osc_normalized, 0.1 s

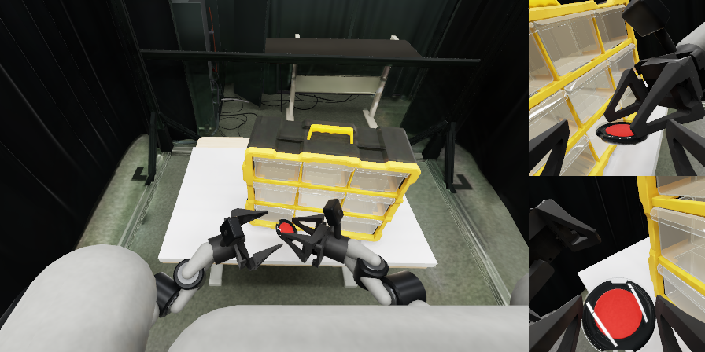R 404 -6 175, 50 86 -12, 83 -51 -23, 58. L 384 44 202, 40 -92 1, -88 -39 -26, 78. Camera 64 58 704, 70 0 -72, 0 -100 0

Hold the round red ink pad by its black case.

[-0.004, 0.002, 0.026, 0.028, -0.009, 0.023, -0.13, 0.000, 0.000, 0.000, 0.000, 0.000, 0.000, -0.74]
